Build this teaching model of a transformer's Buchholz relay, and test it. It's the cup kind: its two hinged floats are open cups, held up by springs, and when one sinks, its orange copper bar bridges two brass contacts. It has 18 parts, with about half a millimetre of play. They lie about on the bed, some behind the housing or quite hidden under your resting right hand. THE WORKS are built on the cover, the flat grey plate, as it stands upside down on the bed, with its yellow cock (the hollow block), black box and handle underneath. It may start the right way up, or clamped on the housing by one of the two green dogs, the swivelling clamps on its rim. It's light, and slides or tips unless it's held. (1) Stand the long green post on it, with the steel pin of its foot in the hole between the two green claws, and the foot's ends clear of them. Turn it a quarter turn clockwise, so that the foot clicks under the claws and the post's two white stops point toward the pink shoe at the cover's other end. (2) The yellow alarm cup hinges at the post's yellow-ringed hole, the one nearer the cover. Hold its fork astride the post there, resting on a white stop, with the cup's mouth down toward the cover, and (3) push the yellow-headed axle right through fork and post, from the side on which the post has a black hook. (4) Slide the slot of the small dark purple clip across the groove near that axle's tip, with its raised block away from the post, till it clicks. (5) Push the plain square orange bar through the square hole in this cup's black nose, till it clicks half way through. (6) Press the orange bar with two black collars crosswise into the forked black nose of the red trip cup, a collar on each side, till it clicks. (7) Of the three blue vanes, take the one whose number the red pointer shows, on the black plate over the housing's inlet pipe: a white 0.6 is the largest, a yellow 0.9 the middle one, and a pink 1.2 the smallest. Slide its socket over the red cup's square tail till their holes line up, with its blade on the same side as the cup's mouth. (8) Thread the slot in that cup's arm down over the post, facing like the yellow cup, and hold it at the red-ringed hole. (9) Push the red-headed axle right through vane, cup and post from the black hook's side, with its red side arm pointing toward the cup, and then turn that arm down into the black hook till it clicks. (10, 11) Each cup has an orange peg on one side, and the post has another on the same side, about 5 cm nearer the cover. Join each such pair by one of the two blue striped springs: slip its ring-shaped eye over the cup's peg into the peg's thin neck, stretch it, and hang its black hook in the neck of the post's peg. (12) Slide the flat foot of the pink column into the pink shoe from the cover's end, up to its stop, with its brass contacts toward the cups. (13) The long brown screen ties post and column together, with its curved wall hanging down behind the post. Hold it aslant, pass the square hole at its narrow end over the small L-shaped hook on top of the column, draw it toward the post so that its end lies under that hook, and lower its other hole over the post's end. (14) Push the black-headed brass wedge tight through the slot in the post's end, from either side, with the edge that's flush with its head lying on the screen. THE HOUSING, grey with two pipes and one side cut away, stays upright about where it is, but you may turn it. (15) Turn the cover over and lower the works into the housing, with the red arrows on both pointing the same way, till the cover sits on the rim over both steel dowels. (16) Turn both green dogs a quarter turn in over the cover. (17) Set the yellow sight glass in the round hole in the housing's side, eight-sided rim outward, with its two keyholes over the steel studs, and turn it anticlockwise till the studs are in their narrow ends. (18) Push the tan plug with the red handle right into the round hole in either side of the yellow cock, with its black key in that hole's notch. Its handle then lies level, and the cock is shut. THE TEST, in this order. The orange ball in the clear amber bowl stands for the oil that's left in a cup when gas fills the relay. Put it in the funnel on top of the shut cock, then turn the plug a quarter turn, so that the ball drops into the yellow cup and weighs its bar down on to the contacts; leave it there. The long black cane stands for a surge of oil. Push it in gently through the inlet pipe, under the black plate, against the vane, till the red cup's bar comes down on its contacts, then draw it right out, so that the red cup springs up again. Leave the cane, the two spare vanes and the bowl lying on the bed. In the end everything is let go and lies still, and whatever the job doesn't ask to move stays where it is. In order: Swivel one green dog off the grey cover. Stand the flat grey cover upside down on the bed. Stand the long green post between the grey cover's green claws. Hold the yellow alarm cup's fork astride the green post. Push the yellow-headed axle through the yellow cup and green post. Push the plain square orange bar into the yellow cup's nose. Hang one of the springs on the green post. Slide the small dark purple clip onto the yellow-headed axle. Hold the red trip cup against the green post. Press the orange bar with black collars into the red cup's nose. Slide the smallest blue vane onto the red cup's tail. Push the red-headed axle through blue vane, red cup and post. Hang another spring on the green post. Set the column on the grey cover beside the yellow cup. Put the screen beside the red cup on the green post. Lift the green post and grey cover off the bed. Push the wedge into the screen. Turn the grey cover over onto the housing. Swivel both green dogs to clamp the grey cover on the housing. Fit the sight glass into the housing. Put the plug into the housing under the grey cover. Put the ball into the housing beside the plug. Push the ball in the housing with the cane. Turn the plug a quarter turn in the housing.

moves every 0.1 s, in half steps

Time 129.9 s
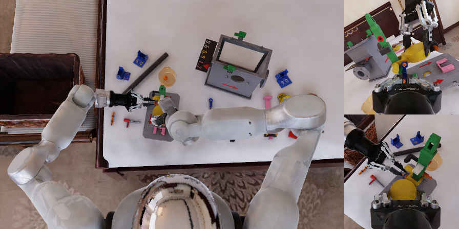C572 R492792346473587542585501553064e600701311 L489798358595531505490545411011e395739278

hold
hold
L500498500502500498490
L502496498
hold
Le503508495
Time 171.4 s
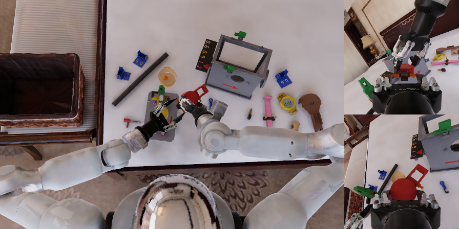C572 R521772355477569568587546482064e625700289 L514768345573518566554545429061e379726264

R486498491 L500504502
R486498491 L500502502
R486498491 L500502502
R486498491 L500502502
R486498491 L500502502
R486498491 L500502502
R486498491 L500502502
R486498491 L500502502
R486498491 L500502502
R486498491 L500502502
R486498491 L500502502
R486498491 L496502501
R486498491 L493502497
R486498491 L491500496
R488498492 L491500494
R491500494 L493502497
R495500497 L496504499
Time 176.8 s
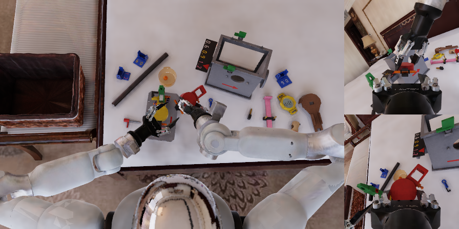C572 R519771353475569568587547484064e625700289 L507767339573518566554545429072e374720259

R501476516502494500490 L453498491494496499466
R502450532503486495490 L442508518488492500466
R503430548507484495490 L435510533486490501475
R503452534506490499490e510488488 L460502524494494501492
R502454532505490497490e510492488 L460506524494494501500
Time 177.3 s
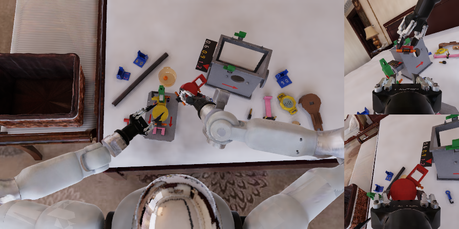C572 R520761359470569566589544494064e628695286 L495769342569524568558538428038e370712254

R498448533503484495490 L451512530490490500500
R499430545507482495490 L435516541488488502500
R497430545507482493490 L440518538486488501500
R492432540507480493490 L439520543486486501500e495494487
R487432539507478495490 L441524540488486500500e498498488
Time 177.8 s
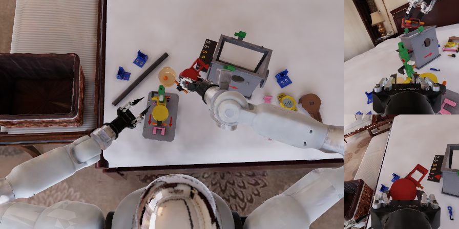C572 R518747367463569562592539512064e629689286 L481774351562533572566529430038e369708252

R486440531507478493490 L440530538486486501500
R489446529506478491490e494490509 L442534538486486501500
R482450524504478491490e492492512 L443528542488484500500
R481456518504478491490 L445532543486484501500
R480462510504478489490 L449534543486484501500
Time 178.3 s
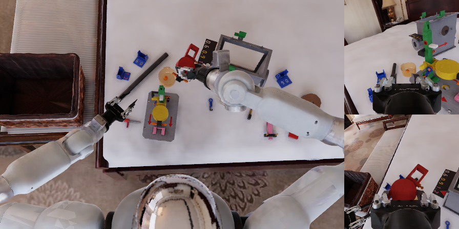C572 R515736371457571556590530531064e627685288 L466783361551543574575520437038e369708252

R482464510504478489490 L449532543487484498500
R478470504502478487490 L451534542487484498500
R480478500502480487490 L452538544486482501500
R476480494502480487490 L456536543485482499500
R477488488501480485490e481450518 L458538545487482498500e513534512
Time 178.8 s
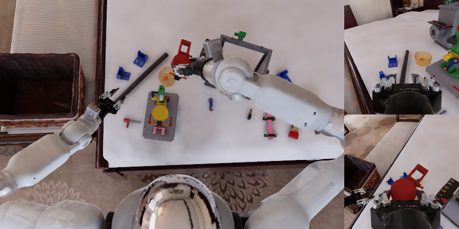C572 R510731371456575549586519548064e624680292 L454793371540552575584512447038e371712255

R476494482499480484490e477440519 L458542547487480498500e517538513
R482500479498480482490 L461544542487480498500
R476510470498482482490 L466546543487480498500
R472520463498484482490e467446521 L469546547487478498500
R473524458497484482490e465434517 L474542544489480498500
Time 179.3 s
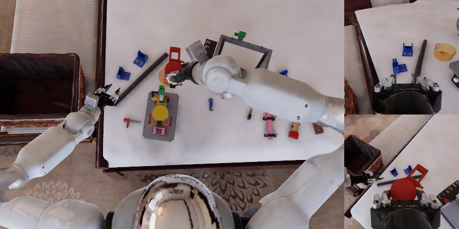C572 R504734363461582541580508560064e618668297 L445805381527560575593505462038e375721259

R485512476500490488490 L487522527496488499500
R488514478500494490490 L494518522498490498500
R485522474498494492490e475460509 L498522523495490497500
R480522471496494493490e471450508 L500524522495490497500
R490516480498496492490 L498518521496492499500
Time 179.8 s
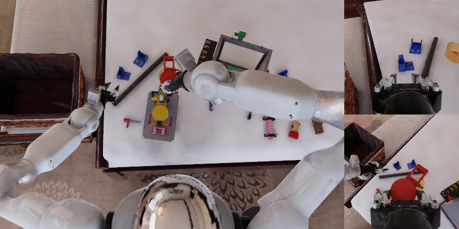C572 R501738357465586538577503564064e612658299 L443811387521563575596503471038e379726263

R491512484501496494490 L501514514496494499500
R491512485e478462500 L501510514498494498500e513520504
R491512485499496496490e475452497 L500508512e513520504
R496510489499496494490 L502512508498496500500
R494510489 L500512508498494500500
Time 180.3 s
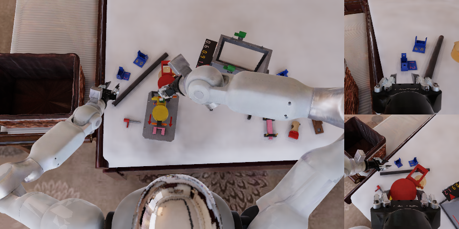C572 R499740354467587537576501566064e607651299 L443814389517565574597502476038e382730264

R492510489499498496490e475466499 L504510509
R495508493e479468498 L501506506
R499502496
L504498501
L504498501
L504498501
L504498501
L504498501
